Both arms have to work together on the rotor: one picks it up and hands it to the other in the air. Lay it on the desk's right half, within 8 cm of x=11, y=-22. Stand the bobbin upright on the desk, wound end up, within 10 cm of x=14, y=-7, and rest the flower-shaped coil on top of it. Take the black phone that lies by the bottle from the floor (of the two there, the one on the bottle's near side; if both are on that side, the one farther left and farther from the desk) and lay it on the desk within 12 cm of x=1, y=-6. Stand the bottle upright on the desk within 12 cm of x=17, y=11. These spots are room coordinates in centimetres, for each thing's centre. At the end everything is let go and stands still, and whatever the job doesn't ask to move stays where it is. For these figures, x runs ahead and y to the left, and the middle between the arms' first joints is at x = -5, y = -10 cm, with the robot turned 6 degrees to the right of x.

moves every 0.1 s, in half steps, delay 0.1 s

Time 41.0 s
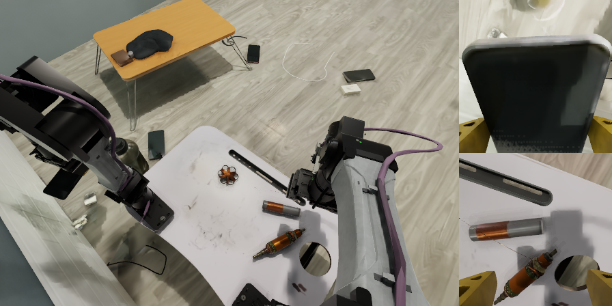C561 R548638294501600506594501465064 L388654326494599488592500460070

L593478619500534500490
L600480605503528502490
L609484594503524502490
L630486572504522500490
L641486557504522500490
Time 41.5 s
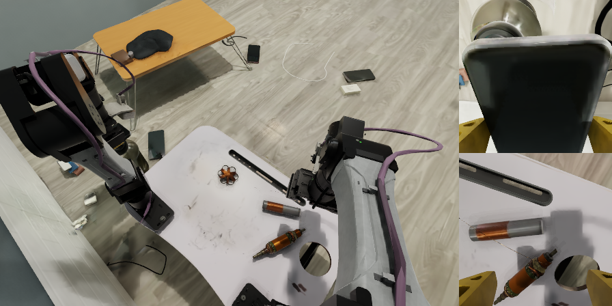C561 R548638294501600506594501465064 L412653350490599489572500431070

L650486539506522499490
L655486528504522498490
L653486508504520498490
L650484494503520499490
L645484472504518498490
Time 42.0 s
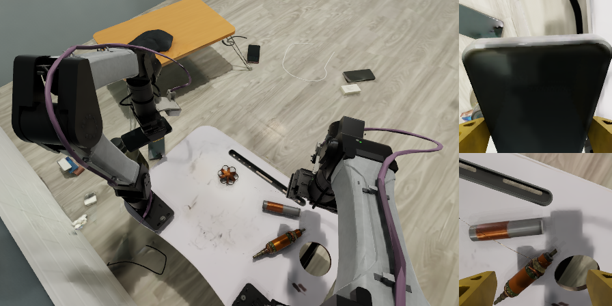C561 R548638294501600506594501465064 L441653355487599492552500415070

L641484459502518497490
L636486436502520497490
L636486422502520497490
L623486405502522497490
L612488396500522496490
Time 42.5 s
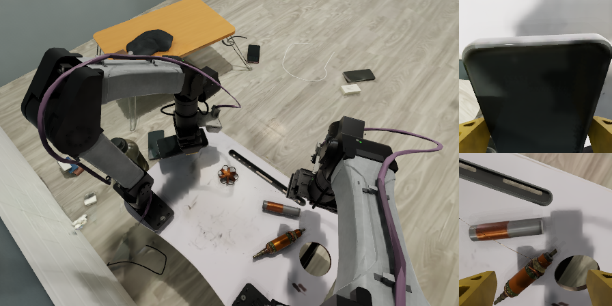C561 R548638294501600506594501465064 L472653341485599498525501403070

L589490384500520496490
L573492376500518496490
L550494364500518496490
L532498355499518497490
L515502344499522494490
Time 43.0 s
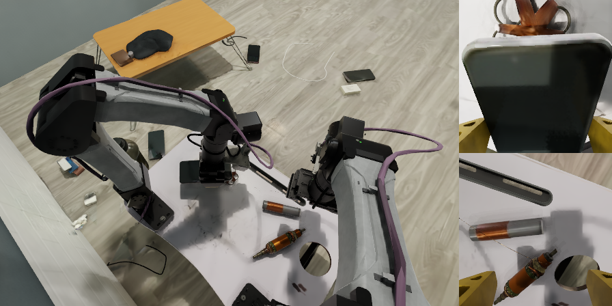C561 R548638294501600506594501465064 L487653315486599502499502400070

L504504338498526492490
L506510346496528488490
L513516358493528484490
L510536408495514490490
L501558449498504496490
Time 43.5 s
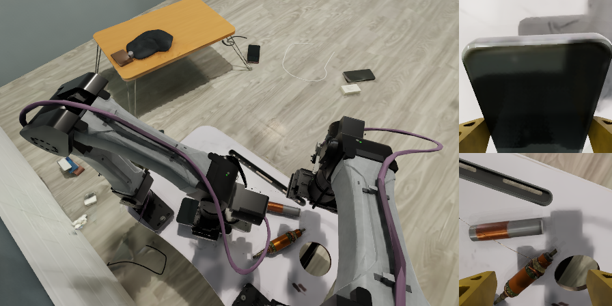C561 R548638294501600506594501465064 L487657284490599504471501404070

L495560485499496502490
L493550496500496500490
L502530497499496497490
L503518495499496497490
L505508496
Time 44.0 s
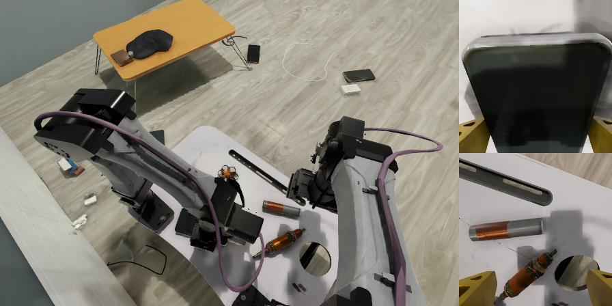C561 R548638294501600506594501465064 L484667284486599505473501404070

L502506497
L500506496
L500506496
L499506497
L499506497
L501506498
L501506498
L501500498
L500496500
L500496500500498500514
L500496500500498500514
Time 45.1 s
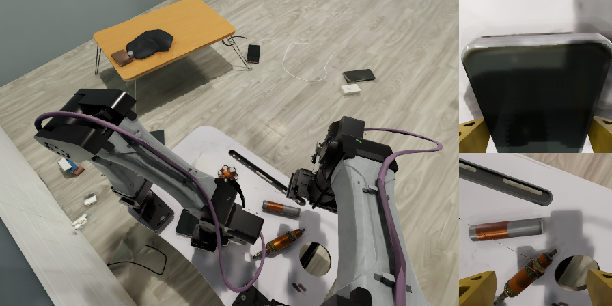C561 R548638294501600506594501465064 L485667284487599505473502404070

L500496500498500499513
L500496500
L500496500
L499494497
L499494497
L501494498
L500494500
L500494500
L500496500
hold
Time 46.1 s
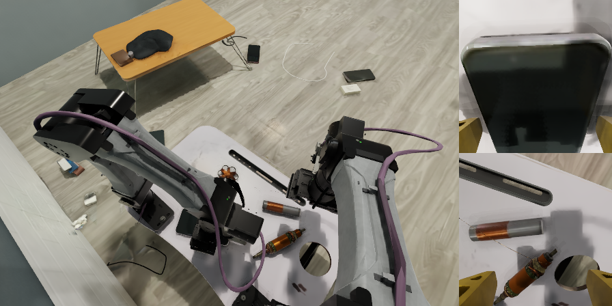C561 R548638294501600506594501465064 L485667284487599505473501404082

hold
hold
L479482508505500510500
L463462514508500517500
R500500500500498500500 L484432514505496508511
R500500500498494499500 L521408511501492491511
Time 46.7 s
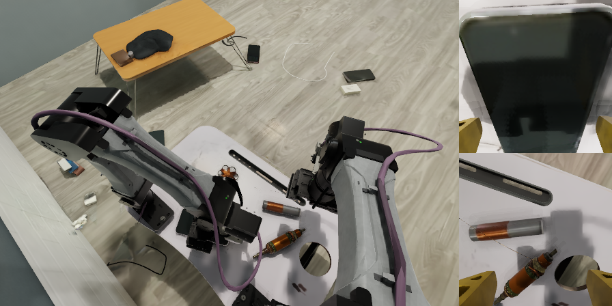C561 R548638294501600506594501465064 L481663285482598507473502404087

R497502501497484501500 L536420544499472483506
R496504502497474501500 L533444584500454481500
R491508504496458500495 L515472623503438488500
R487512506491446499495 L510486636505434489500
R481518507488432500500 L502494636506434490500
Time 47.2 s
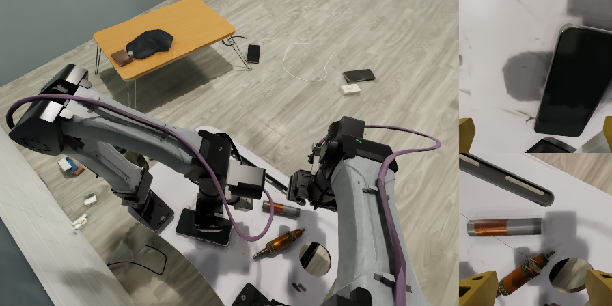C561 R548638294501600506597500476061 L487651298493600500500500400093

R478524510486422500500 L500494637508434491500
R476524511485416498500 L491494631509436489500
R475522513485412498500 L485494630511436486500
R476522516484410495500 L468494626514436485500
R478520517485410493500 L456494623516438486500
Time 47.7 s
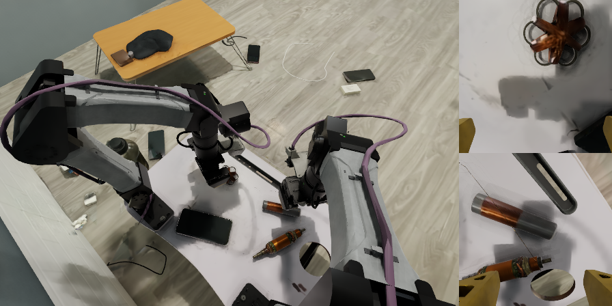C561 R544642296500600499598500521060 L484650324498600500548501412093

R481520516486410492500 L437498616516438489500
R482520517487410490500 L426498614518436490500
R482520522489412491500 L409500608520436491500
R481522523490412489500 L399500605521434492500
R480524521490418489500 L390504594522436495500
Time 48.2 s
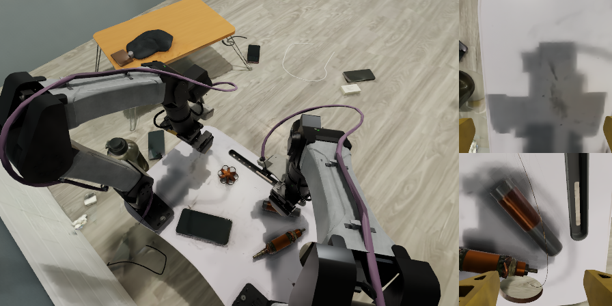C561 R539646298507599493570500571060 L466650347503600508587501450093

R479524518490422489500 L385504586522436495500
R479526511490432489500 L375508575523438498500
R482528503489440491500 L368508568524438499500
R486526500488452493500 L360512554525436501500
R488522500490462494500 L354512546526436504500
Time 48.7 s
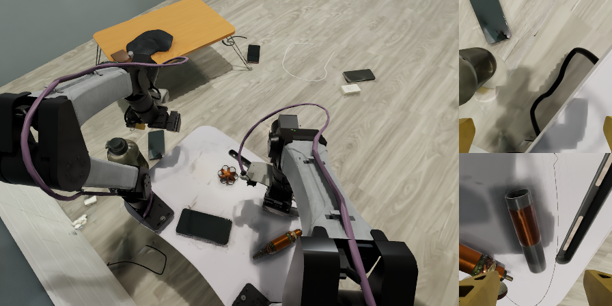C561 R534649301515599496537498593060 L439652357499599517600502497093

R491518499492472495500 L355514532525438506500
R493518496490480496500 L355514525522440507500
R496514495492486497500 L370516520519446507500
R496514495492490497500 L381516518515452507500
R496514495492492497500 L406518515511464505500
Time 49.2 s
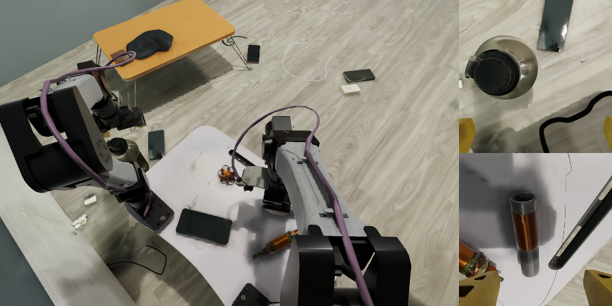C561 R533650301517598497527499596060 L412656358488597522591502540093

R497514493492494497500 L422514512510470504500
R497512493494496499500 L444508514508480505500
R499508494 L457504516508486505500
L471500520507492504500
L477500518507494504500
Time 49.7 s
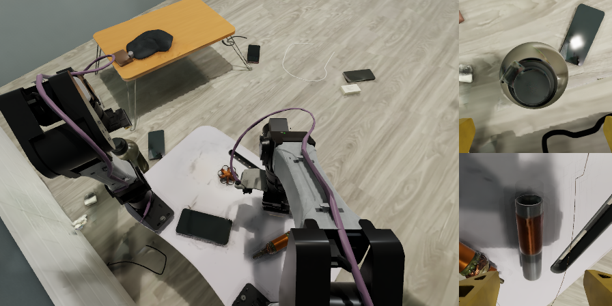C561 R533651301518598494525501597060 L404658357485597521585502552093

L481498519507496504500
L481496519507498504500
L482496517507498504500
L484496518507496504500
L487496518505498503500
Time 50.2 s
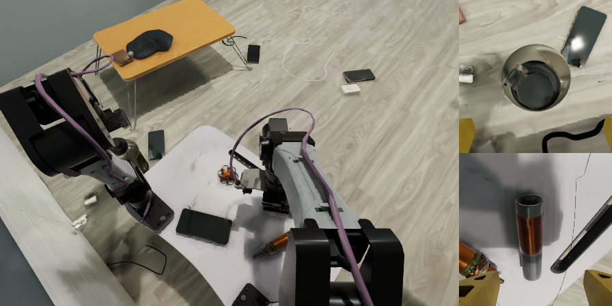C561 R533651300518598494525501597060 L402659357484596521585502553093

L489496514
L492494509
L494494506
L498496503
hold
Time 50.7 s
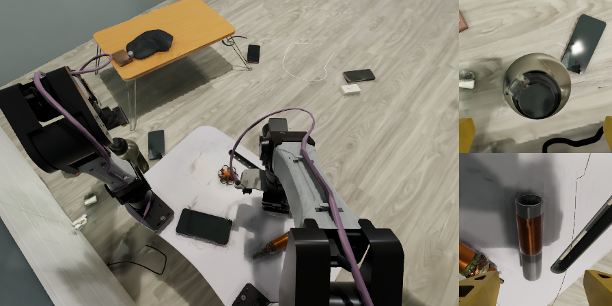C561 R533651300518598494525501597060 L401658359483596523584502553093

hold
hold
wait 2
R508506505502508489500
R516512508507514478500
R505534503503512473500
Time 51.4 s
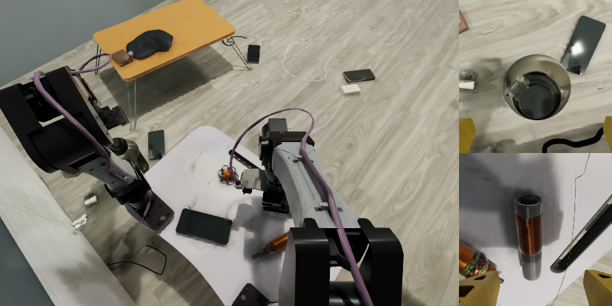C561 R533652301521598494526500597060 L401658359483596523584502554093

R495550497498508473500
R492554497497504479500
R497550501498504485500
R505538503502506489500
R508532503503506495500
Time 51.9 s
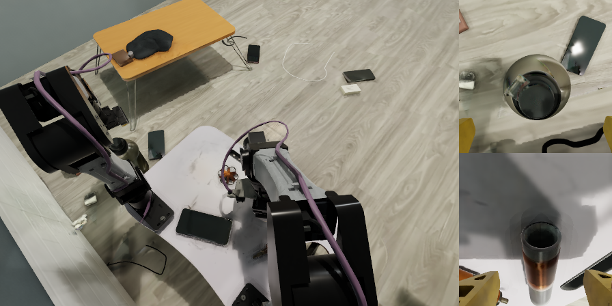C561 R531663299533594489527502596060 L401658359483596523584502554093

R506524499502504497500
R506518499
R503508502
R505502503
R505500503
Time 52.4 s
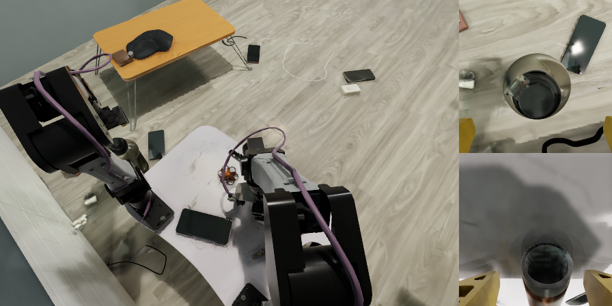C561 R532666298533594489527502596060 L401658359483596523584502554093

R503500502
R504500500
R504500500
R504500500
hold
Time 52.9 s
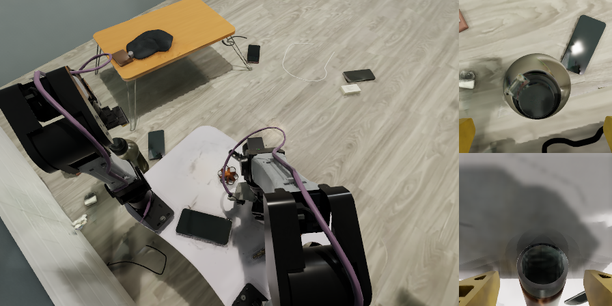C561 R532666298533594490528501596060 L401658359483596523584502554093

hold
hold
hold
R500498500498500499460
R500498500498500499460
R500498500498500499460
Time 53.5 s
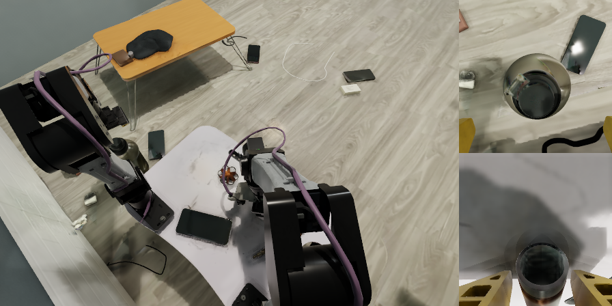C561 R532667298534593489528501596026 L401658359483596523584502554093

R500498500500500500474
R500498500500500500475
R500498500500500500475
R489484484492496514490
R478468467483492527490
R469432481496496545490
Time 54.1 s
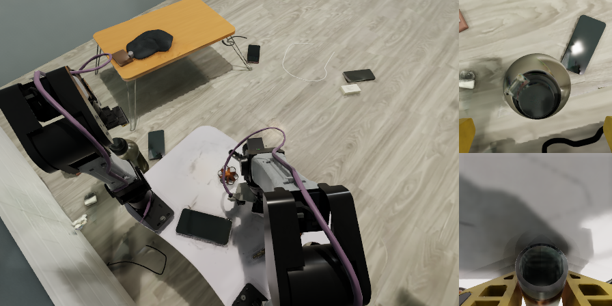C561 R532666297533594487528503596025 L401658359483596523584502554093

R467396503512500557490
R465382530530508566490
R461390544538512571490
R454424540537516577490
R452446536535518581490
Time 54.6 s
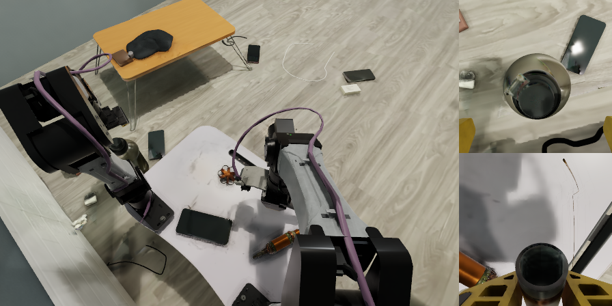C561 R530650301502600497534502594025 L401658359483596523584502554093

R451452540539520581490
R452450550549522580490
R454446554555524579490
R459442559560526578490
R467436564565528573490
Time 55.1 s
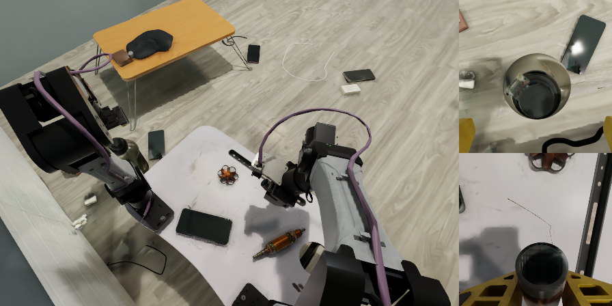C561 R526646305462590519551503586025 L401658359483596523584502554093

R471430565569528571490
R475424562572526566490
R480418558573524560490
R480424547570518551490
R482428536566514541490
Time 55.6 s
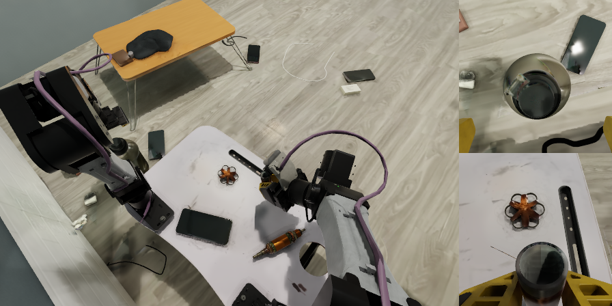C561 R523644310441562552569504573025 L401658359483596523584502554093

R481454523555506532490
R483474513547502522490
R488494511535498515490
R492512509524496510490
R496512510520494505490
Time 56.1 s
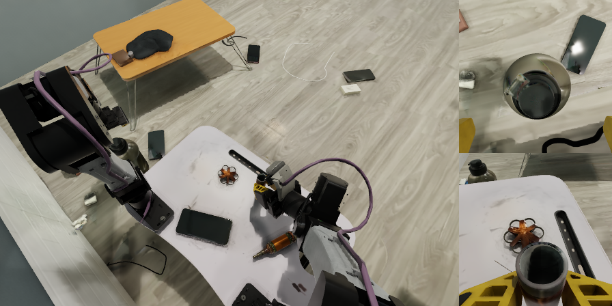C561 R520647310438542566574506567025 L401658359483596523584502554093

R496504507520494503490
R496502502516496501490
R495510497508496503490
R496508495
R497508493
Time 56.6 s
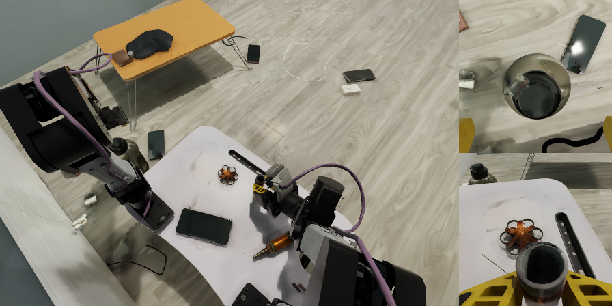C561 R519650312435536567573503569025 L401658359483596523584502554093

R498508492
R498508492
R498508492
R498508492
R498508492
R497508493
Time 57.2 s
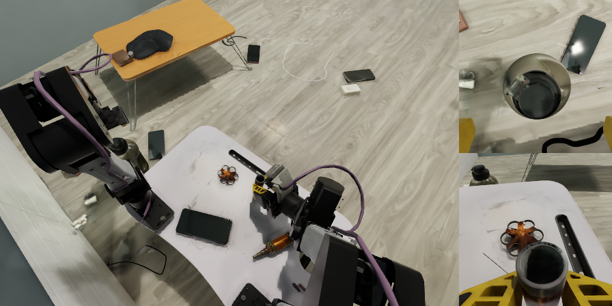C561 R519650312435535567572502569025 L401658359483596523584502554093

R499508494
R499508494
R499508494
R498508496
R498502499
R499496502
R500496500497502501535
R500496500497502501535
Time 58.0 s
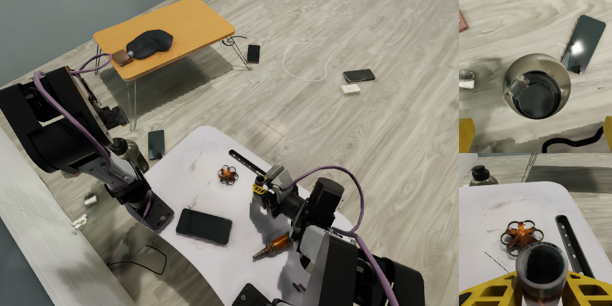C561 R519650311435535567572502569028 L401658359483596523584502554093

R499496502497502501529
R503482511506498499500
R502476515511498497500
R502474515511498497500
R502474515514498497500
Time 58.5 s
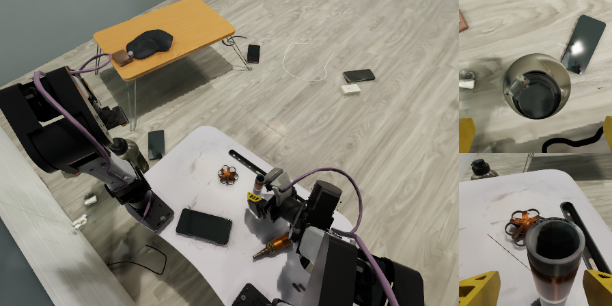C561 R519653309435539566574509567059 L401658359483596523584502554093

R499474494502494501528
R491474469490492508528
R500456458489494507515
R511446455487498506500
R526446466480508497500
